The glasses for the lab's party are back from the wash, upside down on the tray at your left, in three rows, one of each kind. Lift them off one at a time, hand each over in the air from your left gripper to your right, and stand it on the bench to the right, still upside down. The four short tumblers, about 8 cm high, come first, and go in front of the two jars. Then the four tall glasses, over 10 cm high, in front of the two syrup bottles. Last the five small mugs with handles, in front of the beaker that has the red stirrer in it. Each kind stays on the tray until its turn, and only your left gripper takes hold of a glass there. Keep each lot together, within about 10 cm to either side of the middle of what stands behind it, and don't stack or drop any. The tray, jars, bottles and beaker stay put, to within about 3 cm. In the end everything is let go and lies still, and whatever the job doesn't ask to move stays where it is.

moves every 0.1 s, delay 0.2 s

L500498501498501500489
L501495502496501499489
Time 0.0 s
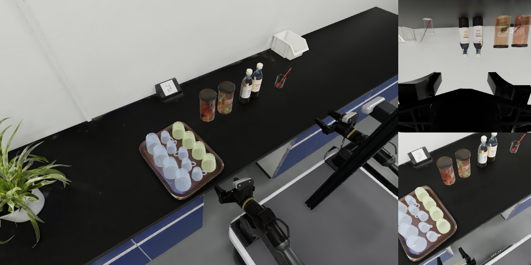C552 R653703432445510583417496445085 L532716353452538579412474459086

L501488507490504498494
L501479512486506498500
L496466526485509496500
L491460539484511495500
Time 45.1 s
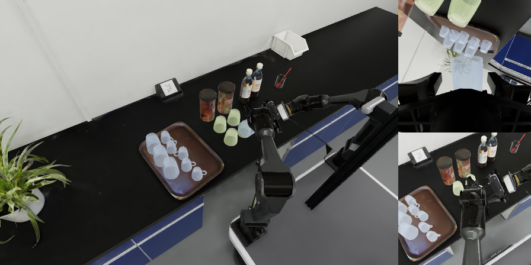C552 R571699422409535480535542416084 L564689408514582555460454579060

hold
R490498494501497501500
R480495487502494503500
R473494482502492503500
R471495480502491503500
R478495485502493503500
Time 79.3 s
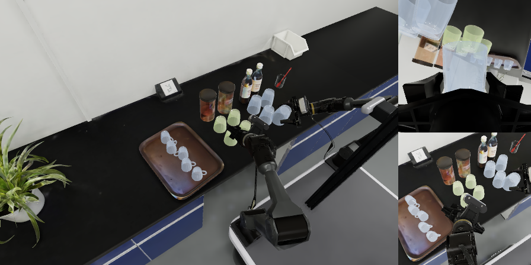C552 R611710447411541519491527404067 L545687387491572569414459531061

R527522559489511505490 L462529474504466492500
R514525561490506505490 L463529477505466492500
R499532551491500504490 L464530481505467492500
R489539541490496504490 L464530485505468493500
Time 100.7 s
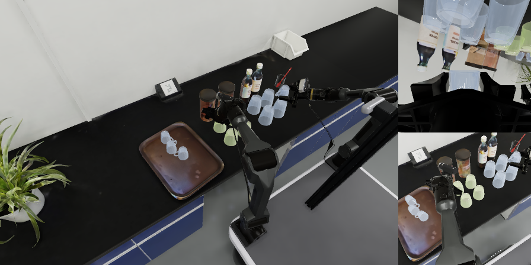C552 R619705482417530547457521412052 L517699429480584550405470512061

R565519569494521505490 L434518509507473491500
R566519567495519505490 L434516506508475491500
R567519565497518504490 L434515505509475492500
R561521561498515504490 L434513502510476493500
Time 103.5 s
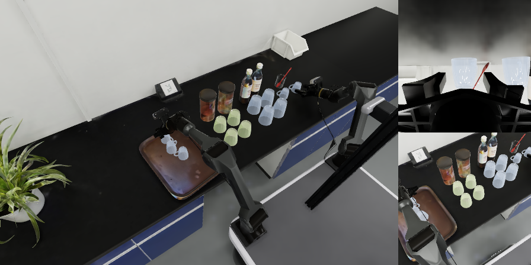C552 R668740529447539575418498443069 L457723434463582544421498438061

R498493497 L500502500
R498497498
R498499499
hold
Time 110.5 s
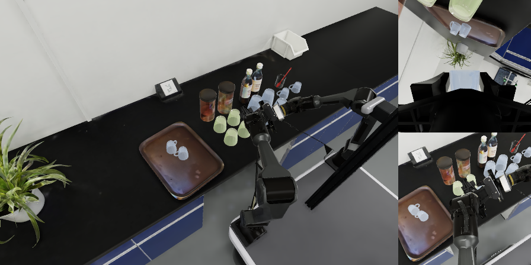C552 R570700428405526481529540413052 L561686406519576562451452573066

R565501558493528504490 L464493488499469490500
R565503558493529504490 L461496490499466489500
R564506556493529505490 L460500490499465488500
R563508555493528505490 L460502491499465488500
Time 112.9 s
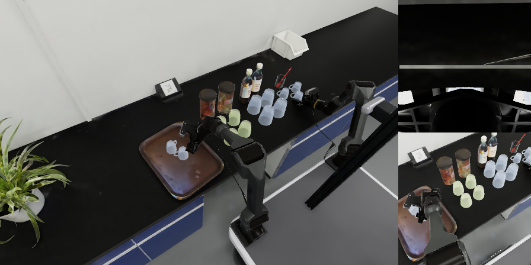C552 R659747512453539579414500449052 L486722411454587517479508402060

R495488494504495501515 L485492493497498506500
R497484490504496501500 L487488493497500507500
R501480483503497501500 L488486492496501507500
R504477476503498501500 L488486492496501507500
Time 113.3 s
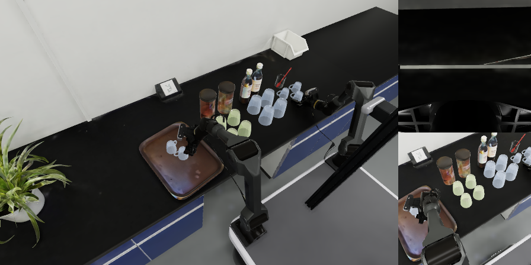C552 R660747512453539579414499450069 L483726411454587515485509402060

R505478476503498501500 L489487492496501506500
R503481477503498501500 L489487491496501506500
R499485484503497501500 L491489491496501505500
R496488490504496501500 L493491493497501504500
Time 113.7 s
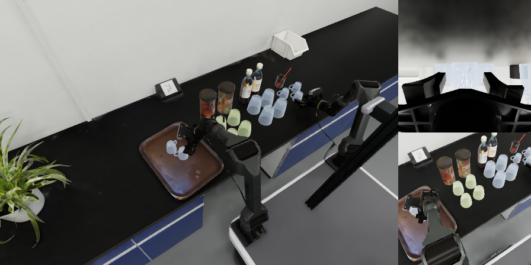C552 R663742506456540581412499453069 L482725411452587514484507402060

R494490493504495501500 L496492496499500503500
R494491494504495501500 L498494498
R493491494504495501500 L500497499
R493491494504495501500
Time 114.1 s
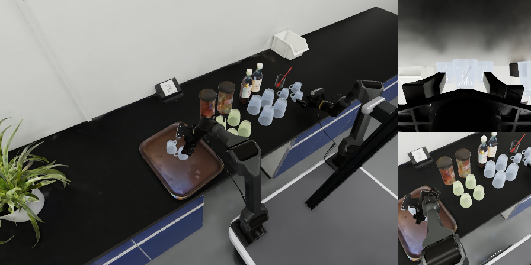C552 R664741505457540581412499453069 L481723409449585512484505401060

R493493495503495501500
R495496496502496500500
R497499497
R499500499
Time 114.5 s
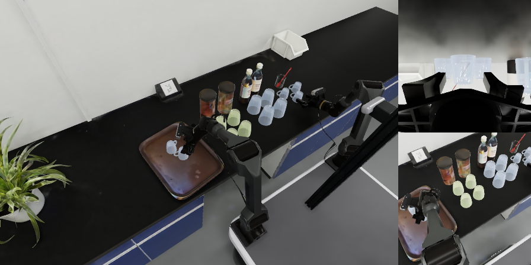C552 R662739504453537580413499450069 L480722409449585513484505401060

hold
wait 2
R501497496 L497510500498500499500
R502494492 L494520501496499498500
R494487483500499500500 L493528501495499497500
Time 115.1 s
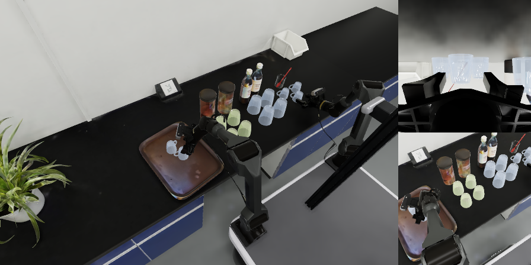C552 R662739503453536580414499449069 L480722409449585513484505401060

R487481475501496500500 L491533501494499497500
R471474464502491499500 L493526501495499497491
R459471457502487499500 L494518501497499498491
R446470451503482499516 L496509501498500499460
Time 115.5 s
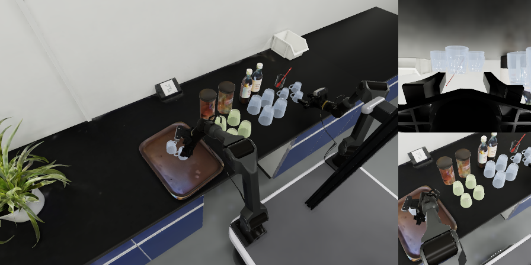C552 R660732496451535580415502447069 L479731409451587507486500401056

R441473448503479498516 L498505501499500500460
R440476447504477498508 L499499501500500500460
R440478446504476497500 L499495501501500500460
R441480447504475497500 L505483500501504501460
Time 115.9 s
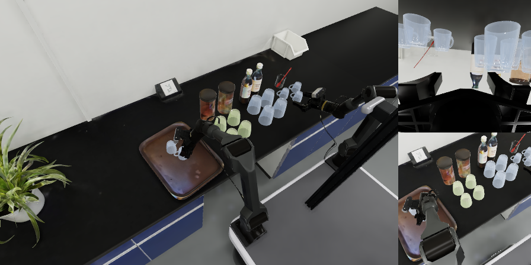C552 R641719480433529569431509429084 L478733410452587506486499401041

R441482448505474497500 L511471501502509502490
R440486449505473496500 L525457500501518502490
R439488450505472496500 L536449499500525502490
R438489454505472496500 L549448499498534503490
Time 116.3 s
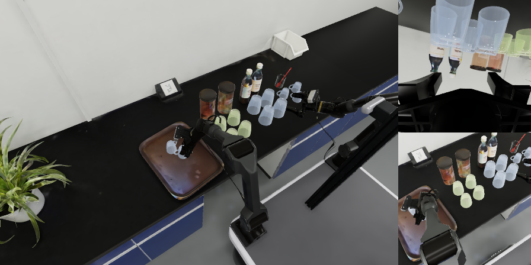C552 R621709462415525546458520411084 L480725409450586511478500402041

R437489456505472496500 L556450499496540504490
R435492457504473496500 L558456499496543505490
R434496458504473496500 L558461500496544506490
R434502458503475496500 L555466502496544507490
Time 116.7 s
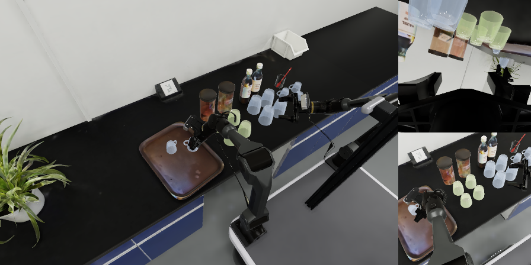C552 R600702445404524514495532405084 L498707408455585528441495419041

R434504458503476496500 L553470504497545508490
R442506463502481497500 L551474506497545509490
R449507468502485497500 L551478508498545510490
R463508480500492497500 L550482511499544511490
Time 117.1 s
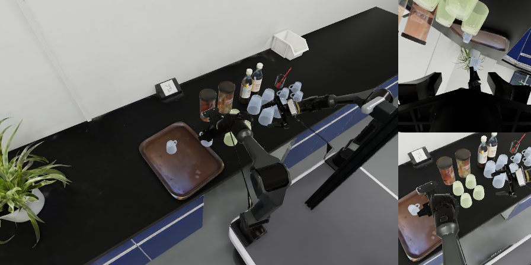C552 R579700429405526482528539412084 L516695405466583543411485458041

R473507490499497497500 L549486513499544511490
R483506500498502498500 L549489515500544511490
R488506507498505498500 L549492517500543510490
R491505510497506498500 L549496519500543510490
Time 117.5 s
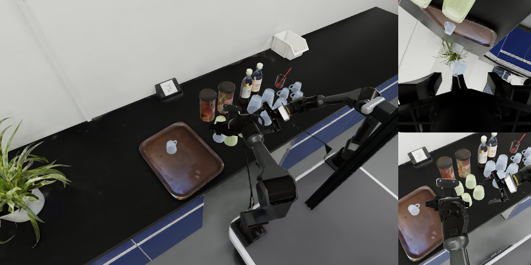C552 R570701420409528470540542418084 L532689404479582553404471507041

R492505511497506498500 L550498521500543510490
R492504511497506498500 L551500523502543510490
R492504511497506499500 L551501525502543509490
R493503509498506499500 L547504525503538507490
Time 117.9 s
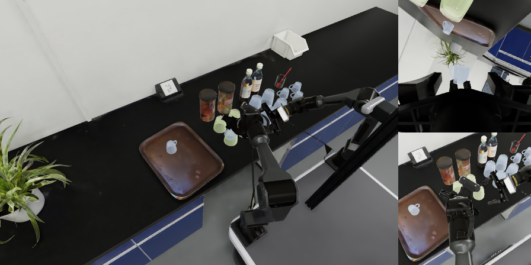C552 R570702420409529470540541418084 L547689404495583556424460552041

R495501506498504500500 L542505524503533505490
R493497501499501501500 L533504521503523501490
R490495495500498502500 L526502520503515499490
R485493490502496503500 L518501517503507496490
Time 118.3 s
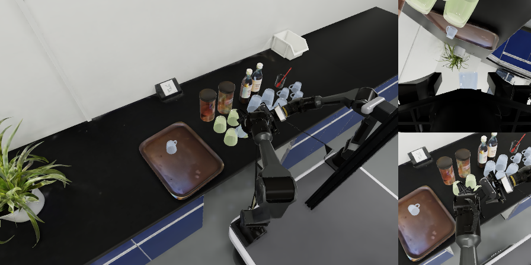C552 R568703423408529473537539416084 L558691405508584554456455577041

R482492486502494503500 L514500516503503495490
R481491483503493503500 L511500515503501494490
R481490482503493504500 L511500515503500494490
R486492485502495503500 L510500515503500494490
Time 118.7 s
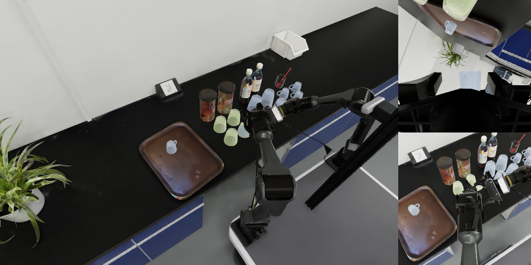C552 R562701419409527469540542419084 L560691405510584553462454580041

R491495489502496502500 L510500515503499494490
R496496494 L508499513503499495490
R499496497 L506497510503499496490
R500497499 L503497505
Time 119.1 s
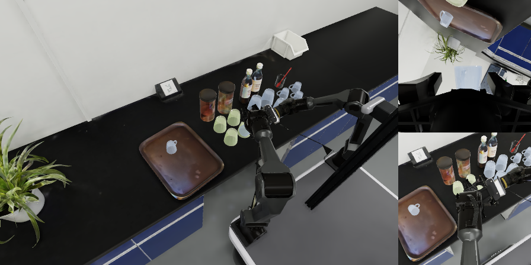C552 R558700415410525465543544421084 L561692407513584553461455580041

R501497499 L501498502
R501497499
R501497499
R501497499
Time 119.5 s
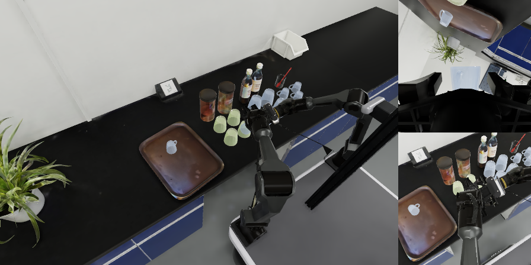C552 R557700415410525465543544421084 L562691409515582555459454579041

R501497499
R501497499
R501497499
R501497499
R500498499
hold
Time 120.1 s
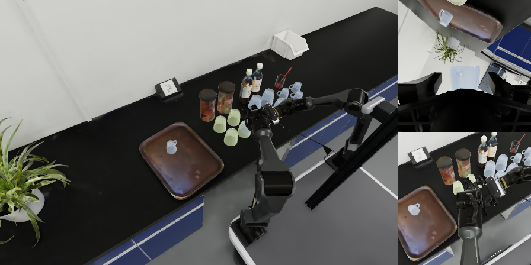C552 R558699415410525465543544422084 L562691409515582555459454579041

hold
hold
R500499500500500500473
R500500500500500500473
R500500500500500500460
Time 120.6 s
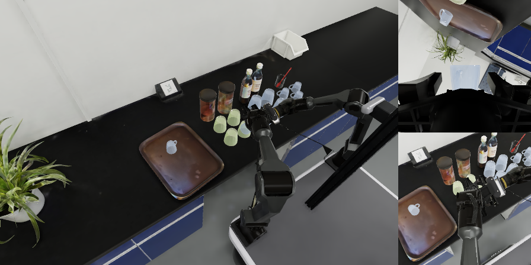C552 R558699415410525465543545422072 L562691409515582555459454579041

R499500500500500500460
R500500500500500500460
R500500500500500500460
R500500500500500500460
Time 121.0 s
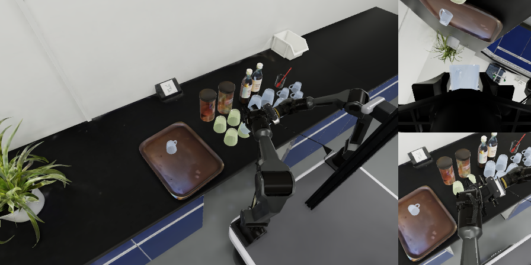C552 R558699415410525464543545422049 L562691409514582556459454579041

hold
L501500500499500500528
L500500500499500500528
R504500504499501500490 L500498498500500500523
R507501507499503499490 L500497496
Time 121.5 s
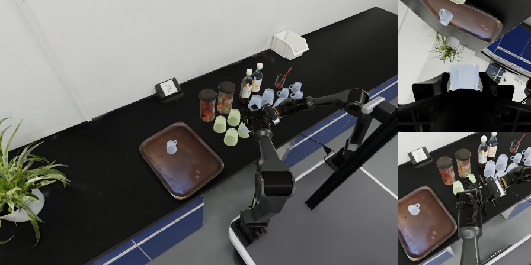C552 R558699415410525464544545422049 L562691409514582556459454578063

R519504518497507498490 L496494495501499500500
R531506529496511498490 L493491493502498500500
R546510541493517497490 L483492494501495499500
R557512548491521498490 L472495496499491497500
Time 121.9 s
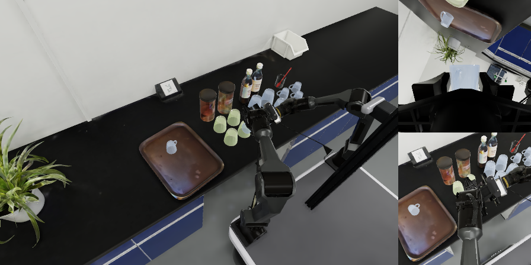C552 R563700418409527469540543419049 L562689409514580558459452577067

R564514550490525499490 L459503500496487495493
R568515549490526500490 L450507504495485494493
R569516546490528501490 L442514508493484493500
R569517545489529502490 L438521510491483492500
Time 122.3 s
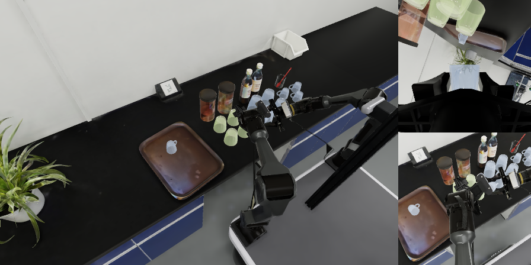C552 R584704434404528493517535408049 L550687410510580559446454571061

R569518544489530503490 L437525509491484491500
R569519544490531504490 L437526508491484490500
R567520544491531505490 L437526506492485490500
R565520545492531506490 L438525504493486490500
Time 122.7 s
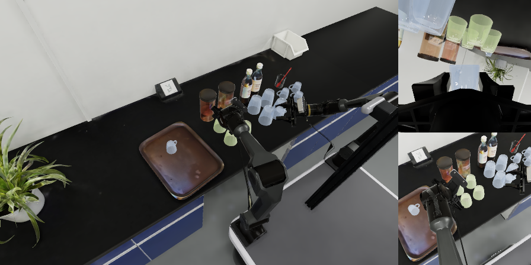C552 R608709449408528525482525405049 L528693415505584554428465560061

R564519547493530506490 L439525502495487490500
R563520549494530506490 L440524500496488490500
R561522550495528506490 L440523498497488490500
R560522551496526506490 L441522496498489490500
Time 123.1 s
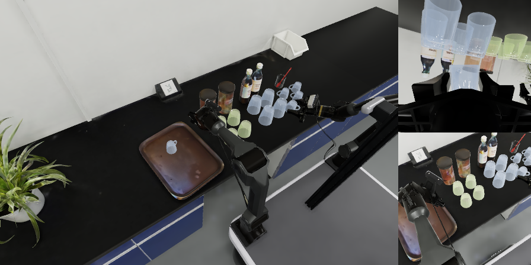C552 R630714465423528557446518418049 L505702419503586550415476548061

R552526548496521505490 L442521493500490491500
R544528547496516504490 L444521492501491492500
R528535540495510503490 L451519490501492493500
R516542532494505503490 L457517490501493493500
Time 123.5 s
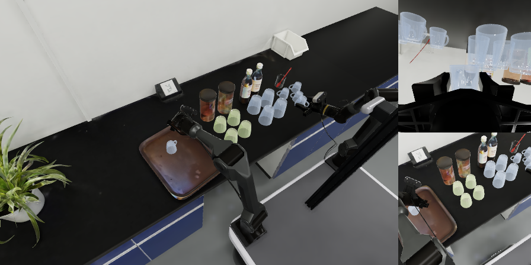C552 R649724481442531576423511437049 L481712419503587550407483534061

R503544521493500503490 L470513490501495494500
R497542513493497503490 L479508491501497494500
R494530506496496503490 L492501494501500495500
R493521501498496503490 L500496496501501496500
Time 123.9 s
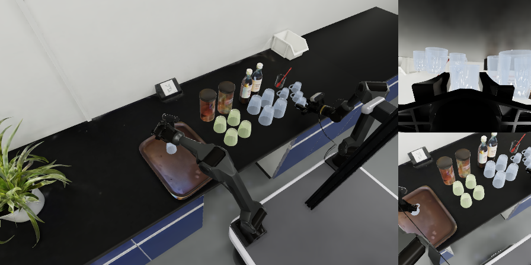C552 R654739490448539576419503442049 L466722416502587550404488524061

R493510498500496503490 L506491498501502497500
R493503498501496503490 L509488498501503498500
R494503496501496502521 L509486498501503498500
R494502495501496502521 L509486498501503498500
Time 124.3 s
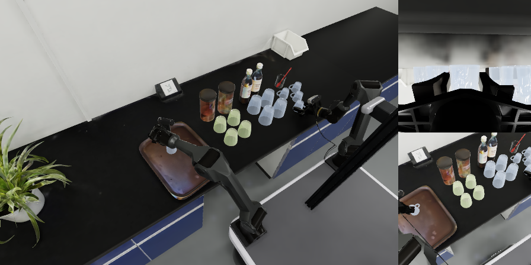C552 R654744492447541574418500442049 L463724416503587550403490523061

R498497489501497502517 L509486498501502498500
R502491484501499502500 L510486498501502498500
R509483474501501502500 L508487498
R513478467502502502500 L505489499
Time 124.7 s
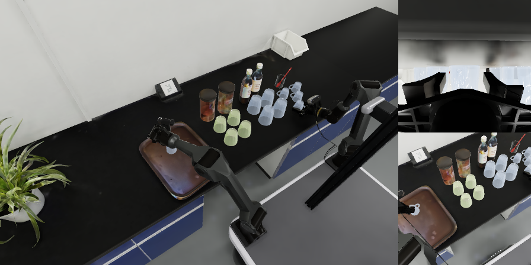C552 R655744491448541575418499443069 L464724416505587549403491524061

R511480466501503502500 L503493499
R507484467501502502500 L502498499
R500491477
R497497486501497502500
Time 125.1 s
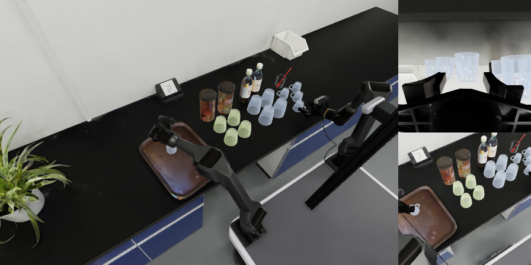C552 R661737482454540579414500450069 L465720416505586550403491525061

R495500491501496502500
R494501492500496502500
R492501491500495502500
R491502491500495502500
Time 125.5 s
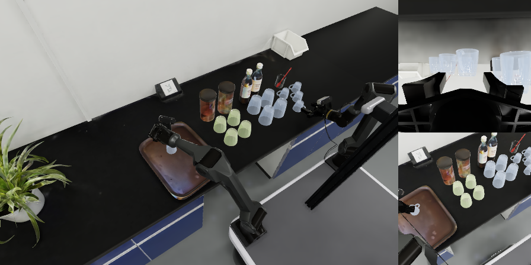C552 R662735481455540580413500451069 L466721415506586550403492525061

R492502492500496501500
R495502495
R497503497
R498503498
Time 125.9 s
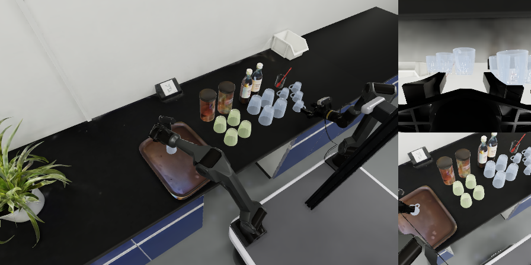C552 R661735480453539579414499449069 L466721415506586550403492525061

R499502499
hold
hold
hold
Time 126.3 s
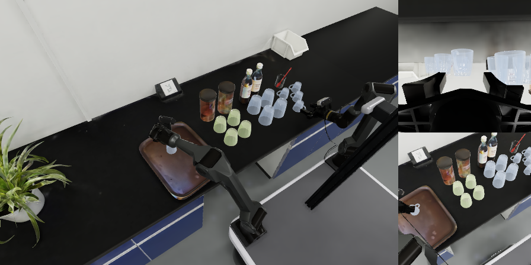C552 R660735479452539579414499448069 L466721415506586550403492525061

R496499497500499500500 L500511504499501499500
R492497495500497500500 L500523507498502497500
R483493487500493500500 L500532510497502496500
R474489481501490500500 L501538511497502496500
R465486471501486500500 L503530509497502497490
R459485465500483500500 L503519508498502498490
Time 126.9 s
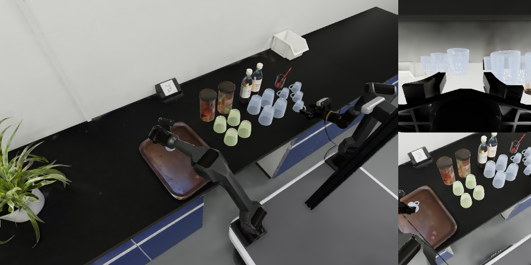C552 R658734477449539577417499445069 L465727416508587548403495525061

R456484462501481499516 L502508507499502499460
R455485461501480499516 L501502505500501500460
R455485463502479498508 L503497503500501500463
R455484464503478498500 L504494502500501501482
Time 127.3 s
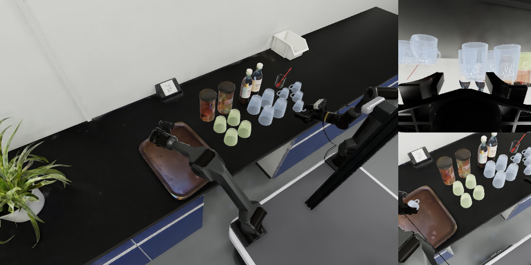C552 R642728465432536564432502427083 L465733418510588547404497526018

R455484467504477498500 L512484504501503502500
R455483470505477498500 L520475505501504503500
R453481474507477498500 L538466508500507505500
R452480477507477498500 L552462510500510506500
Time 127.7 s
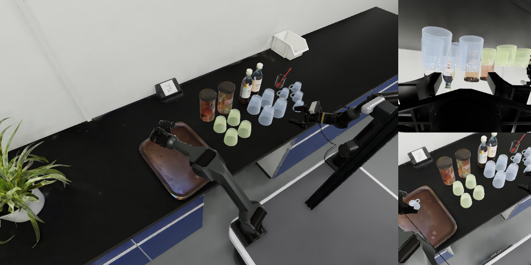C552 R628723454418535546453507412084 L466731418510588547404497527000

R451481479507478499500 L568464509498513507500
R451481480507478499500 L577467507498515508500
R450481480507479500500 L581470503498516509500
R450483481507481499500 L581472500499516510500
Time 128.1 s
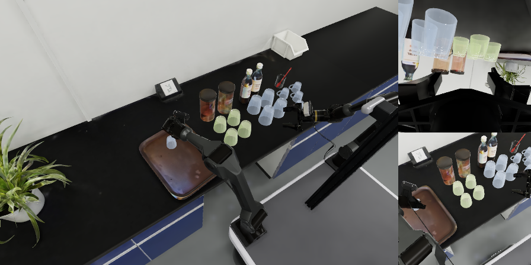C552 R610715443407532519486519403084 L488716421510588547409490540000

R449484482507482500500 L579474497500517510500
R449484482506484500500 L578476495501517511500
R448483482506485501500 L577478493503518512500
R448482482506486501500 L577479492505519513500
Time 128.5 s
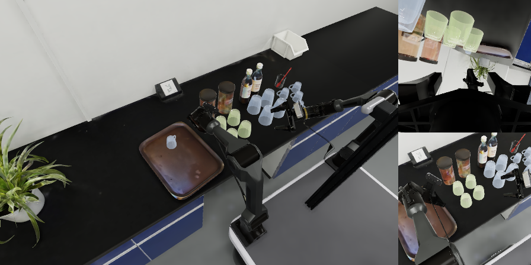C552 R593710435405531495514529405084 L517703419511588546421479558000

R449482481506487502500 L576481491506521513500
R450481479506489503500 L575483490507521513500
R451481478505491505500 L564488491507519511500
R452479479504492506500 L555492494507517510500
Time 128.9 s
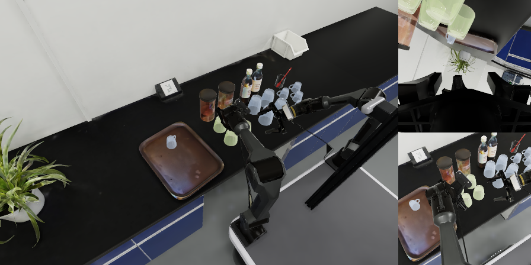C552 R576706425408531476535537414084 L546693413512585551441465573000

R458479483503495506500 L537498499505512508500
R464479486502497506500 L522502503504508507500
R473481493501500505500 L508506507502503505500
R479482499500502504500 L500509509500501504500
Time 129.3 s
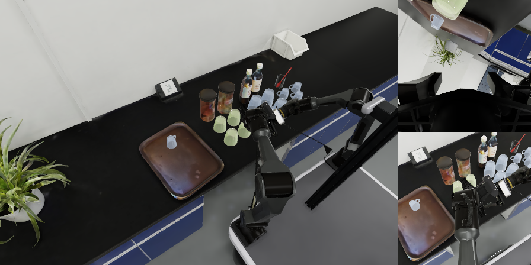C552 R563703415412528462546543423084 L562689407516582555458455579000

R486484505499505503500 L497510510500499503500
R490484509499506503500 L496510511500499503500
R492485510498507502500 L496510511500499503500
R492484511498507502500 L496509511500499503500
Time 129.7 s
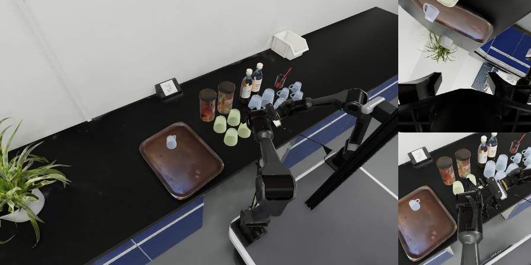C552 R560703412413527459549545425084 L563689406516582556459455579000

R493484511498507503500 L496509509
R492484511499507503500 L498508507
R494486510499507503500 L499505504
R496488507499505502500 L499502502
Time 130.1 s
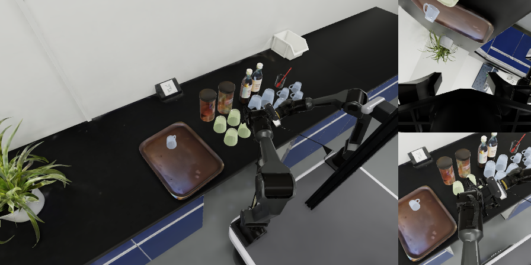C552 R559702413412527461548545424084 L562691409514582556459453578000

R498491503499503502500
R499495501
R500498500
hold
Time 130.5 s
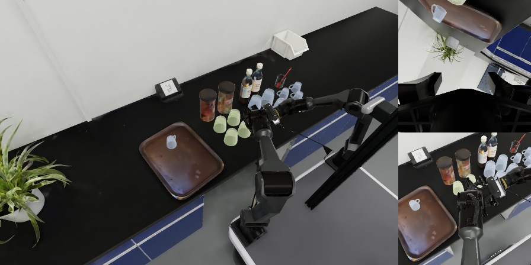C552 R558699415410525464543545422084 L562691409514582556459453578000

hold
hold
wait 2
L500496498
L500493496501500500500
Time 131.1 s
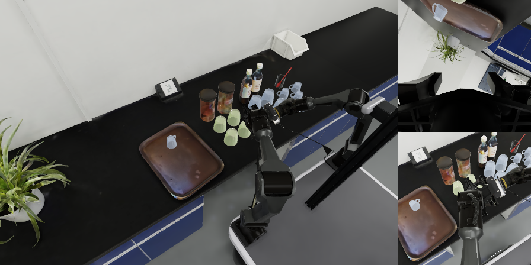C552 R558699415410525465543545422084 L562691409514582556459453578000

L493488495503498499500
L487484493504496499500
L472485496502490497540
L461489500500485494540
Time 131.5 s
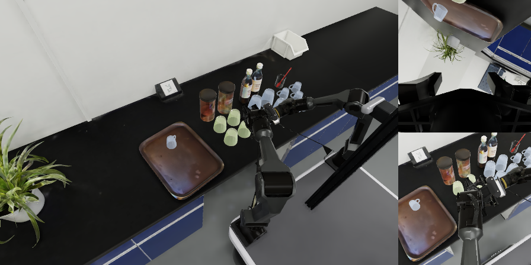C552 R558699415410525465543545422084 L561689409512581558458452577000

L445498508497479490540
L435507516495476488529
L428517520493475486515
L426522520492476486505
